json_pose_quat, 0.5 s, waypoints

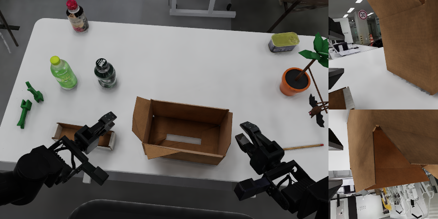R 417 -183 154, 77 56 -31, 38 -1 93, 45. L 420 217 88, 82 -51 -25, -13 26 -96, 45. Camera 140 4 896, 39 6 -92, 15 -99 0
{"right": {"position": [0.417, -0.183, 0.154], "rotation": [0.203, 0.446, 0.674, 0.553], "gripper": 0.045}, "left": {"position": [0.420, 0.217, 0.088], "rotation": [0.337, -0.332, 0.719, -0.509], "gripper": 0.045}}

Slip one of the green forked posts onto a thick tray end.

{"right": {"position": [0.440, -0.110, 0.235], "rotation": [-0.027, 0.594, 0.706, 0.386], "gripper": 0.036}, "left": {"position": [0.440, 0.376, 0.102], "rotation": [0.353, -0.306, 0.869, -0.163]}}
